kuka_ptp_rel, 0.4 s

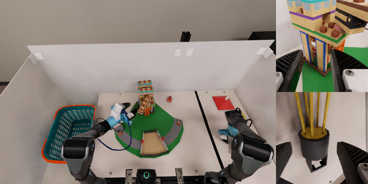R joints -26 97 -56 -32 63 19, 201 -501 58, -26 -41 -87, -37 -79 49, 75. L joints -4 100 -38 54 -53 -27, 409 111 140, 70 -68 -23, -70 -71 0, 43. Camera -80 70 905, 63 0 -78, -2 -100 -1

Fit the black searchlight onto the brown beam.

R: PTP_REL {A1 -1.06, A2 0.91, A3 1.72, A4 -0.72, A5 -3.26, A6 0.59}
R: GRIP(73.8)
L: GRIP(43.3)
